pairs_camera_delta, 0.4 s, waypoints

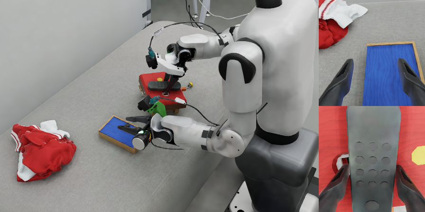R 18 -67 1354, -34 69 64, -13 -71 70, 41. L -94 45 1220, -87 -12 49, 47 -50 72, 41. Camera 895, 1 -77 -64

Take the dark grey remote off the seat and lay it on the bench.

R: position x=-1 y=-1 z=+0 rotation rx=+0.2 ry=-0.3 rz=+0.1 grip=-41
